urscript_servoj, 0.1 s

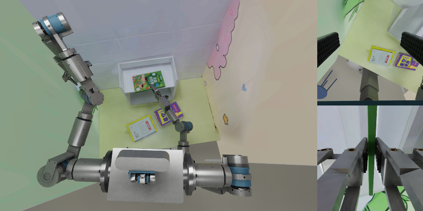R joints 92 -115 -96 -101 19 42 49, 527 23 342, 83 49 -27, -27 -8 -96, 10. L joints -16 106 45 50 -111 137 -10, 462 389 557, 0 2 -100, 66 -75 -2, 91. Camera 55 -48 1349, 32 2 -95, 4 -100 -1
servoj([1.6097, -2.0054, -1.6823, -1.7603, 0.3308, 0.7367, 0.8615]) # right
rq_move(229) # right
servoj([-0.2848, 1.8575, 0.7849, 0.8692, -1.9439, 2.3838, -0.1771]) # left
rq_move(7) # left

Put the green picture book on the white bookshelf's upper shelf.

servoj([1.6617, -1.9546, -1.7372, -1.6212, 0.2779, 0.5372, 0.9848]) # right
rq_move(255) # right
